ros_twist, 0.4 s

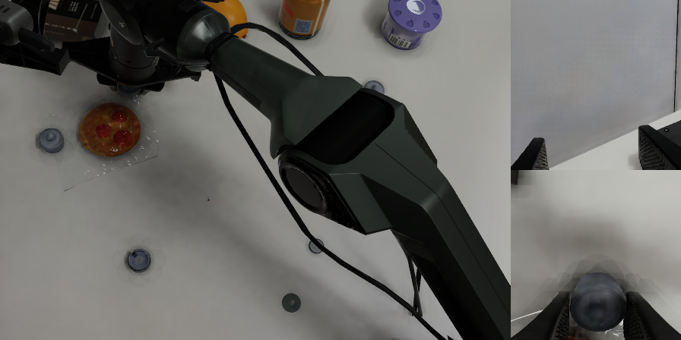R 410 84 25, 17 15 -97, -1 -99 -16, 29. L 397 172 234, 94 -32 -9, -33 -94 -8, 50. Camera 3 -6 708, 39 -10 -92, -1 -99 10

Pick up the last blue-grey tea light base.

right_twist: {linear: {x: 0.000, y: -0.001, z: 0.002}, angular: {x: 0.00, y: 0.01, z: 0.01}}
right_gripper: {position: 0.042}
left_twist: {linear: {x: 0.000, y: -0.001, z: 0.000}, angular: {x: 0.00, y: 0.00, z: 0.00}}
left_gripper: {position: 0.050}
